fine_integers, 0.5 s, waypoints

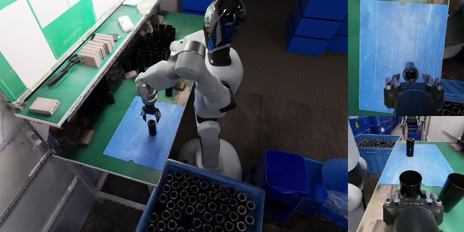R 240 -197 64, 24 79 -57, 96 -29 0, 52. L 349 123 112, 0 0 -100, -97 26 0, 67. Camera 257 899 1093, -3 -64 -77, -100 5 0
23965,-19690,6400,-19112,-14228,-10021,5168,34865,12256,11230,-19114,24908,-76,6725

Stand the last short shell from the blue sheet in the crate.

23991,-19631,5898,-19112,-14225,-10025,7608,34717,12365,10412,-19146,24929,50,3012
